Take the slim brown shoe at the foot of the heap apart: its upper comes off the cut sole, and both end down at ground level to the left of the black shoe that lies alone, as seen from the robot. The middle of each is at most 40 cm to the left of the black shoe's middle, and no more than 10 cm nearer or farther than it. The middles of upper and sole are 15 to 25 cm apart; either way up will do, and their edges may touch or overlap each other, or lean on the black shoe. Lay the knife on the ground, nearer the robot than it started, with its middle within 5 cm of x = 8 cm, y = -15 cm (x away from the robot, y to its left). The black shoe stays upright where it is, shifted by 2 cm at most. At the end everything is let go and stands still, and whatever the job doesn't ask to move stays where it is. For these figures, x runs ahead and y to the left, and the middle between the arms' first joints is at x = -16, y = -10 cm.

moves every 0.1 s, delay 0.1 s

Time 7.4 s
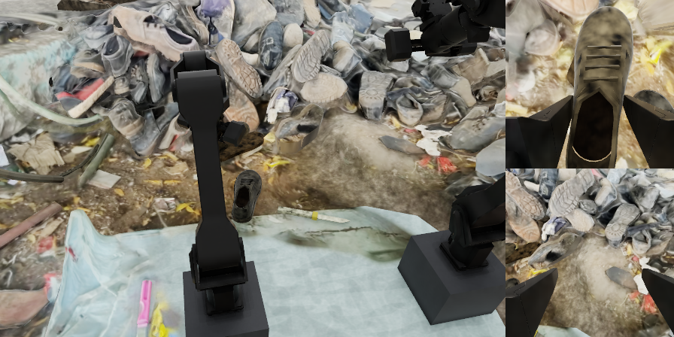C540 R587588446488565575599499517087 L472654457516586549590508457047

L484481477500492499490
L495493492
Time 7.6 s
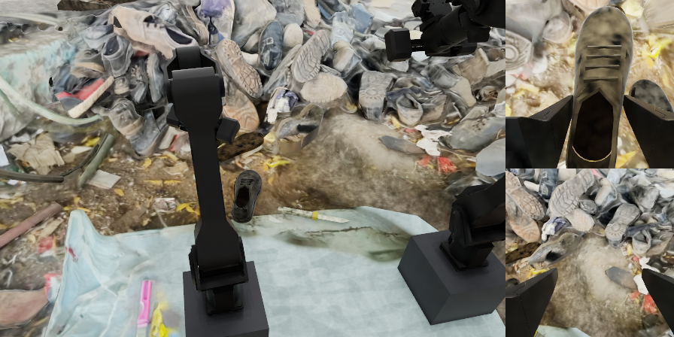C540 R587588446488565575599499517087 L467648451512586550593508464047

hold
hold
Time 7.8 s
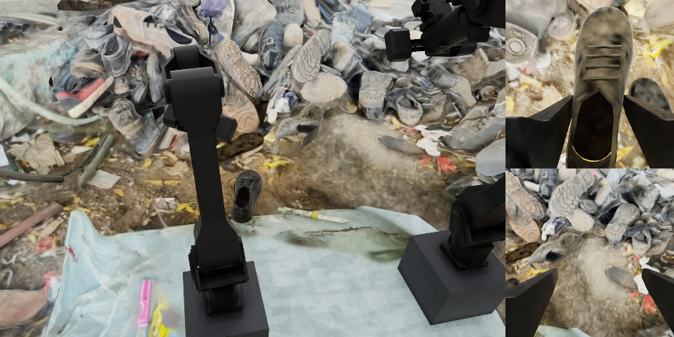C540 R587588446488565575599499517087 L466647449512586550594507465047

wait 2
L500503499
L498513495500498500490
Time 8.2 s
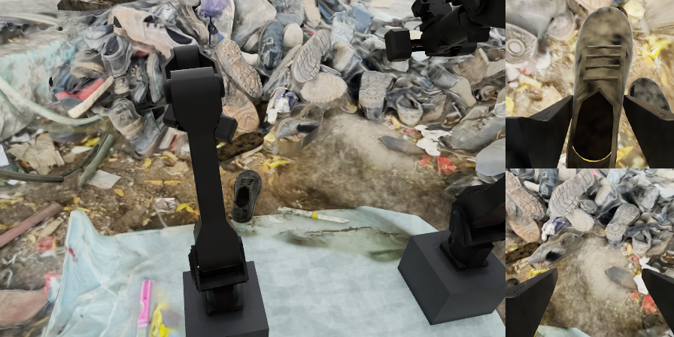C540 R587588446488565575599499517087 L467647449512586550594507465047

L494527489500495500490
L492538483500493500490
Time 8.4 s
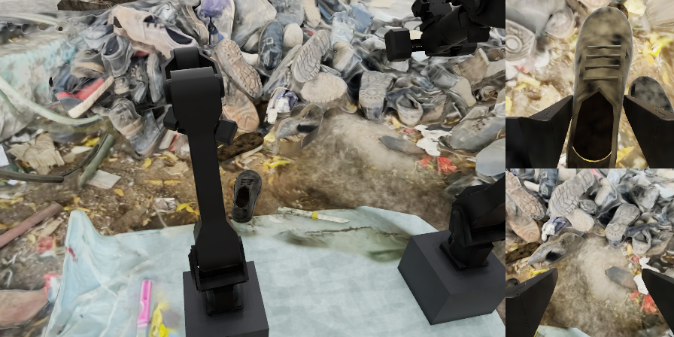C540 R587588446488565575599499517087 L466650448511585551594507466047

L491544476499492500490
L491545469499491501490
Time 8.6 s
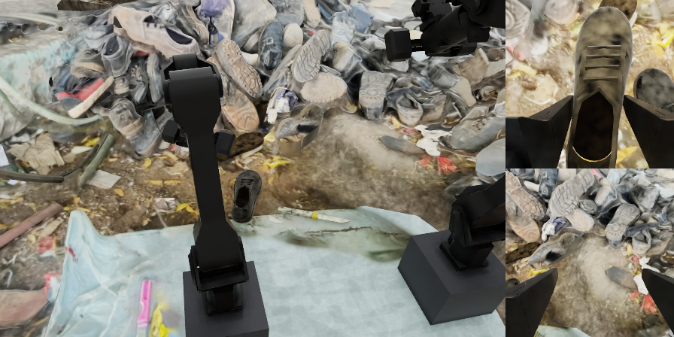C540 R587588446488565575599499517087 L465658444509585551595507471047

L492544464500491500490
L494540461500491500490
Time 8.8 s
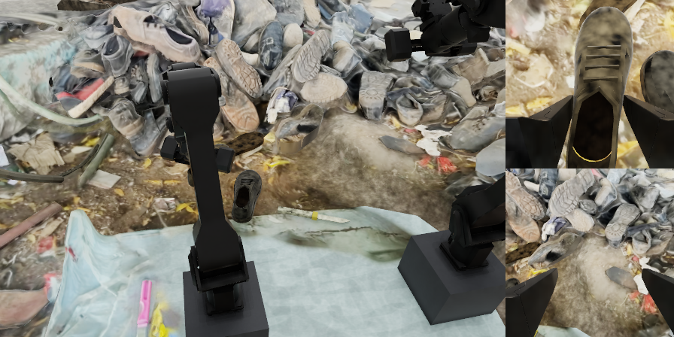C540 R587588446488565575599499517087 L463667437505586551597508477047

L497534460500492500490
L499526464500493500490
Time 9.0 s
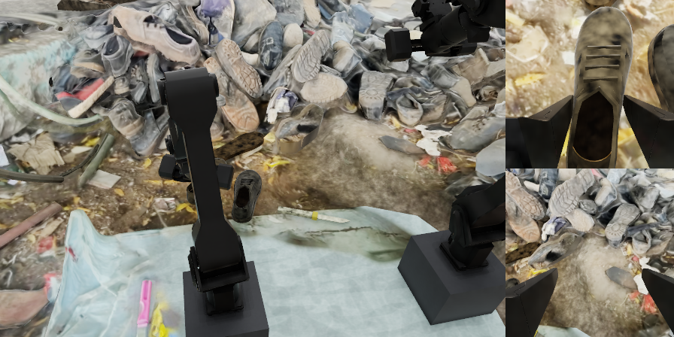C540 R587588446488565575599499517087 L462674429502586552598508483047

L499519471500494500490
L499511482500496500490
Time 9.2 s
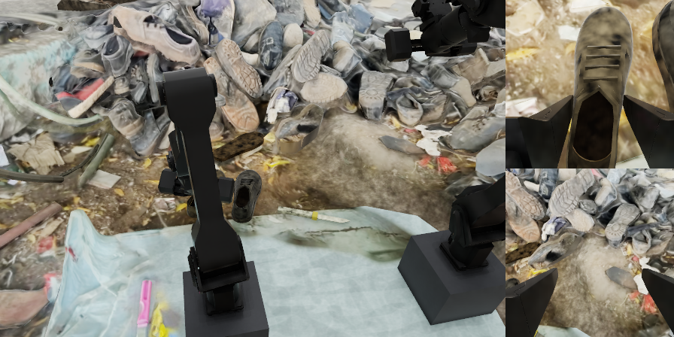C540 R587588446488565575599499517087 L462679423500586552599508487047

L500504492
L500501498
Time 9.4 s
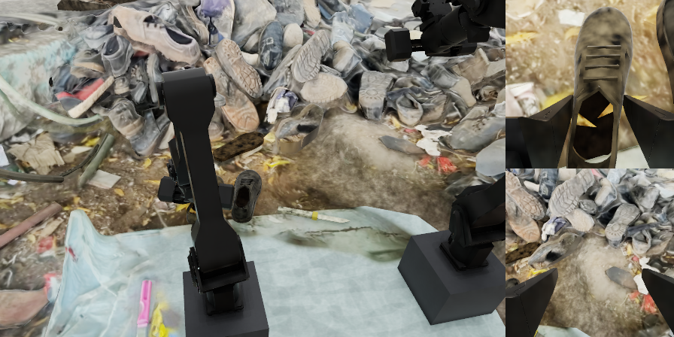C540 R587588446488565575599499517087 L462680420498585552599508490047

hold
hold
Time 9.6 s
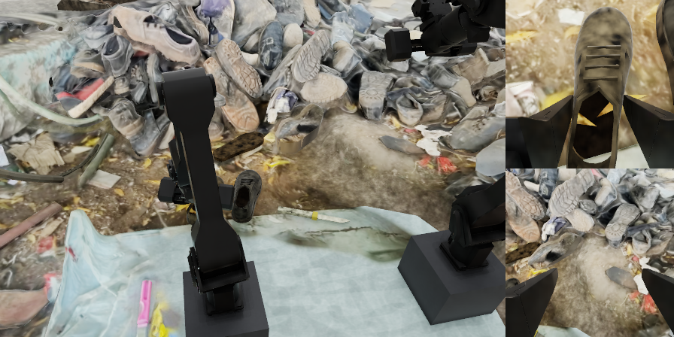C540 R587588446488565575599499517087 L462680420498585552599508490047

hold
L500500500500500500521
L500500500500500500521
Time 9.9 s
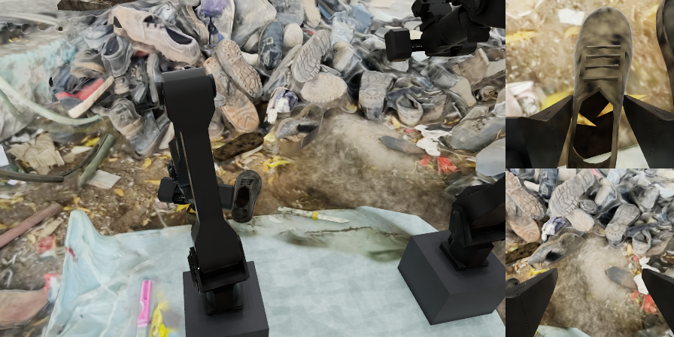C540 R587588446488565575599499517087 L462680420498585552599508490047

L500500500500500500520
hold
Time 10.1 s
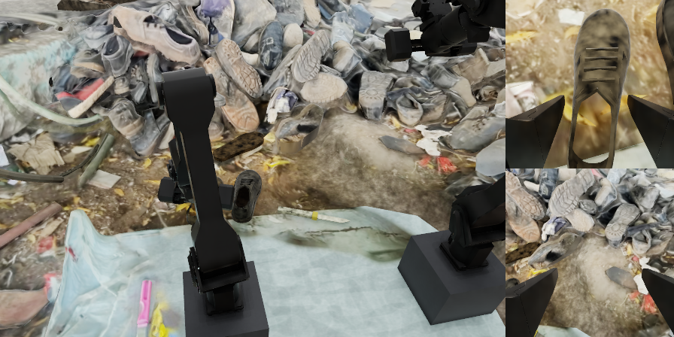C540 R587588446488565575599499517087 L462680420498585552599508490066

hold
hold
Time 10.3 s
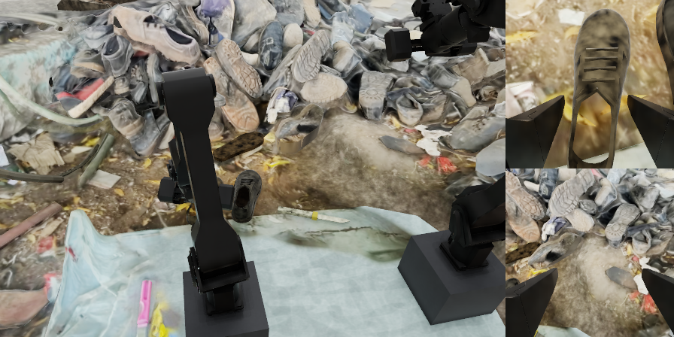C540 R587588446488565575599499517087 L462680420498585552599508490065

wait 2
L500494500
L499487499
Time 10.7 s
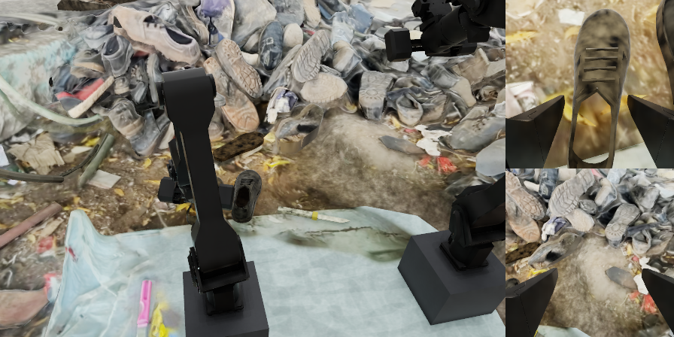C540 R587588446488565575599499517087 L462680420498585552599508490065

L500474500500500500520
L503464502500500500520
